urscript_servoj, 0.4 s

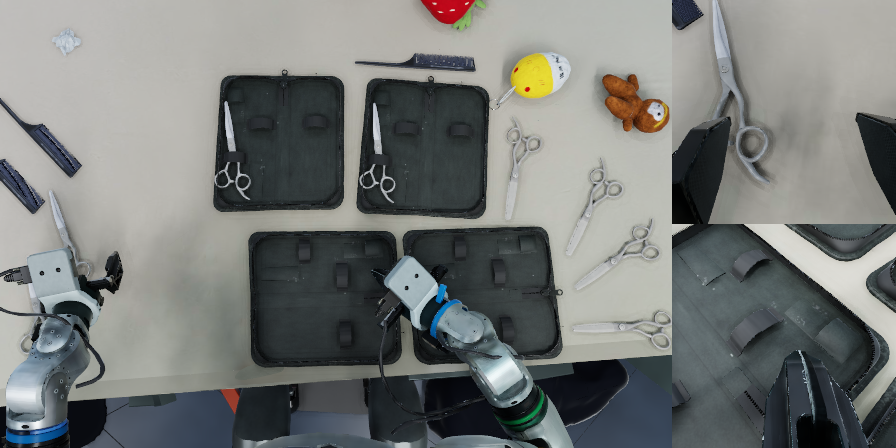R joints -3 -41 6 -47 36 60 19, 229 -95 38, 57 57 -59, 70 -71 -1, 0. L joints 18 64 34 -19 -77 53 19, 282 318 48, 73 7 -68, 11 -99 2, 71. Camera 152 -9 845, 19 -4 -98, -9 -100 2
servoj([-0.0545, -0.7242, 0.1079, -0.8235, 0.6367, 1.0448, 0.3281]) # right
rq_move(255) # right
servoj([0.3113, 1.1189, 0.5915, -0.3313, -1.3490, 0.9262, 0.3275]) # left
rq_move(36) # left

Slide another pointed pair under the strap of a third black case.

servoj([-0.0579, -0.7618, 0.1220, -0.8133, 0.6858, 1.0144, 0.2941]) # right
servoj([0.3789, 1.1304, 0.6437, -0.2507, -1.2603, 0.8813, 0.2062]) # left
